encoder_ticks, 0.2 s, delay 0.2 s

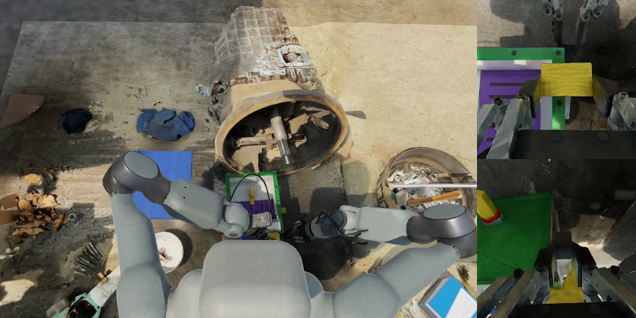R joints 9 35 -104 95 -143 -8 17, 279 -146 137, -3 61 -79, -100 -5 1, 19. L joints -17 -71 102 -106 -78 21 -15, 281 -97 187, 5 -48 -88, -99 -10 0, 52. Camera 7 17 1583, 38 1 -93, 2 -100 -1
2148,2445,863,3130,415,1955,2242,19,1855,1235,3212,843,1156,2286,1883,52

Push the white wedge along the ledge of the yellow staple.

2145,2453,869,3141,420,1955,2238,0,1858,1235,3216,845,1155,2289,1881,11
